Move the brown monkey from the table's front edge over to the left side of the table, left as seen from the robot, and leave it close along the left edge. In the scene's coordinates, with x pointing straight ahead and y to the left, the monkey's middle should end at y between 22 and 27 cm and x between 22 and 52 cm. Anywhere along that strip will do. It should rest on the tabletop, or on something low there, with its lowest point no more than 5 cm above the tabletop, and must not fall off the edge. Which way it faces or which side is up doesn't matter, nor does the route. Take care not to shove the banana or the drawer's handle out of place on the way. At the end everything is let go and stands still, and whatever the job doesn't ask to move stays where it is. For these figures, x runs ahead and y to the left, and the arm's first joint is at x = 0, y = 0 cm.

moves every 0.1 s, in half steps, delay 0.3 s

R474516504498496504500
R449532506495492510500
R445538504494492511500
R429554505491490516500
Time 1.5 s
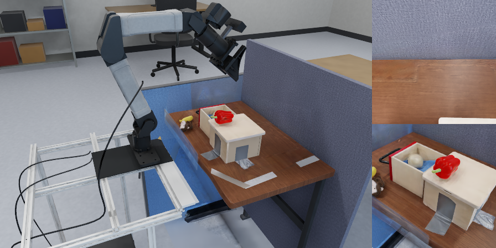C530 R538589499569567527537500407073

R422568503487490522500
R409578501487490525500
R429566496487494522500
R430562493487496522500
R427564493486496520500
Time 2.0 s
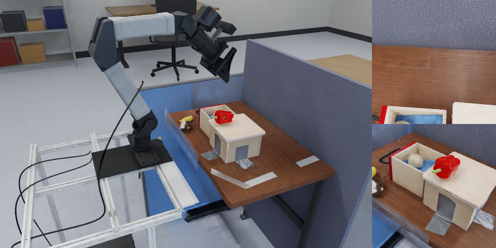C530 R527594502564570532545499411073

R412574495486494523500
R427562490486496520500
R430560488486498520500
R427562490485498519500
R413572492485494522500
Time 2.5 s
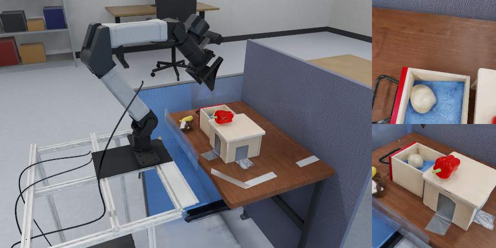C530 R514602504556576533552500414073

R430562488485496519500
R434560484485500519500
R438556485485500516500
R433558488486498518500
R440554484485498516500
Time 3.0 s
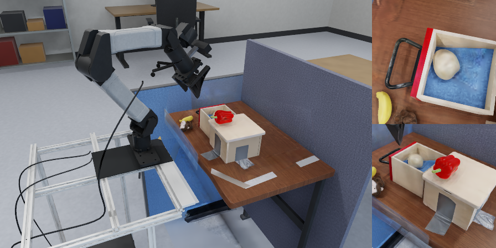C530 R502609505548581533557500418073

R457544482488502514500
R463538482487502512500
R467536481488502511500
R467536481487502509500
R469536480487502509500
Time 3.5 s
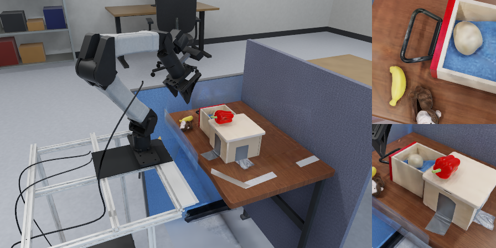C530 R493615507541585533560502420073

R471534480488502508500
R474532480488502508500
R474530480488502508500
R477528480488502508500
R483526481488502505500
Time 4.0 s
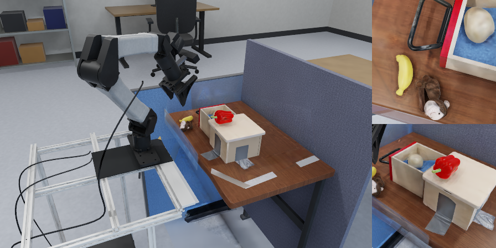C530 R489617507538587532561502421073

R487526479488502505500
R488524478488502505500
R490522480488502505500
R490522480488502505500
R490522480488502505500
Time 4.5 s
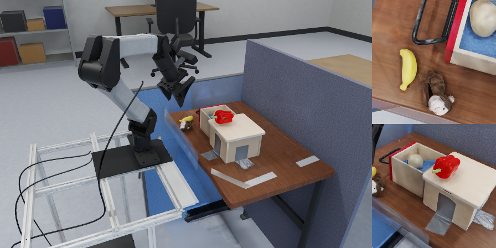C530 R487618507537587532562503421073

R491520481490502504500
R494514487491502502500
R496506493
hold
hold
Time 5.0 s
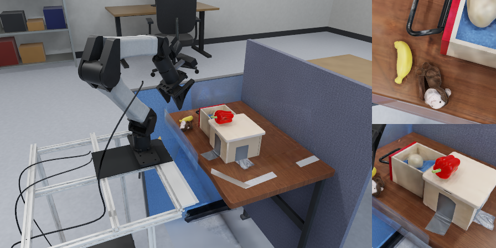C530 R486621505536589528561500421073

hold
hold
R516522512505500503494
R530546524508502506494
R542566535511502509500
R546568548516500509500
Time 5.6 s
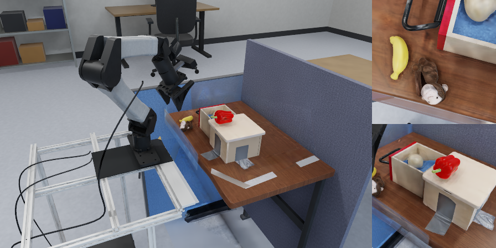C530 R486621505536590526560499420070

R546556558522496504500
R543550560524494500500
R538544557523494496500
R533540551520494495500
R529532544517494495500
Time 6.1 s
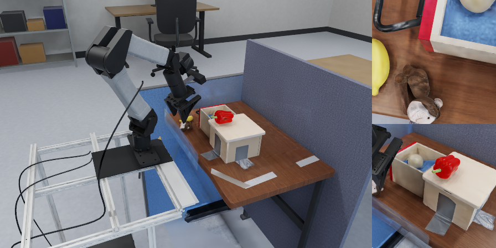C530 R492637507529593524555504417068

R525520537516496494500
R522514531513496494500
R518512527512496495500
R516514524510496496500
R512514519509496498500
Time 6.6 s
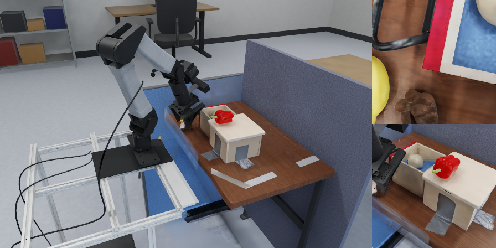C530 R495645511529591528556507417068

R510514518507496496500
R510514518507496496500
R510512518507496496500
R511506515506498497500
R509500513507498496500
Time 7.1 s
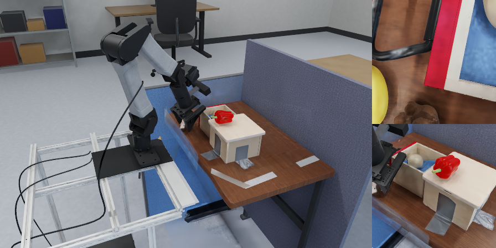C530 R497649513530591529556508418068

R509498513507498499500
R508496512507498499500
R507496510507498499500
R505496512506496497500
R505498509504496499500
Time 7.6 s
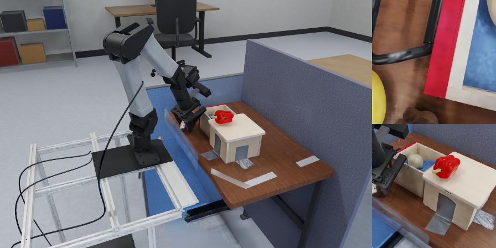C530 R497650513530591530556508418068

R503498506
hold
hold
hold
hold
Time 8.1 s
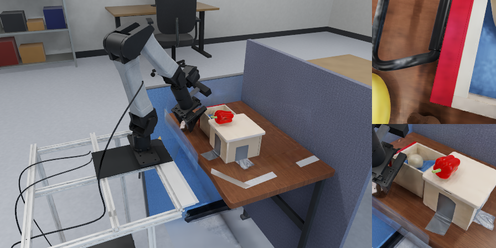C530 R498649515530590532557510419068

R501504501500502500495
R501508501500502500495
R501508501500502500490
R500506500500502500490
R499504499500502500495
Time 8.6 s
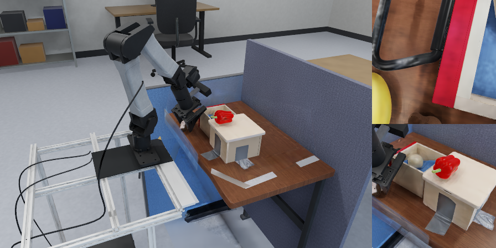C530 R498650515530590532558510419059

R499502499500502500490
R497504497500502500490
R497502497500500500490
R497502497500500500490
R499500499500500500490
